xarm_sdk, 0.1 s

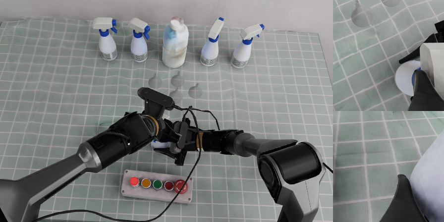R 305 3 43, 15 89 -44, 99 -17 0, 56. L 299 7 178, 48 -23 -85, -43 -91 0, 26. Camera -2 3 861, 44 -2 -90, 2 -100 3
right.set_servo_cartesian([305.2, 3.5, 43.0, -179.4, -64.1, 79.8])
right.set_gripper_position(475)
left.set_servo_cartesian([299.2, 6.9, 178.2, 179.8, -31.8, -25.1])
left.set_gripper_position(218)

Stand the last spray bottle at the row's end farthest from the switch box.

right.set_servo_cartesian([304.9, 3.6, 42.9, -179.4, -64.1, 79.8])
right.set_gripper_position(395)
left.set_servo_cartesian([299.2, 6.6, 169.8, 179.7, -31.7, -24.8])
left.set_gripper_position(119)
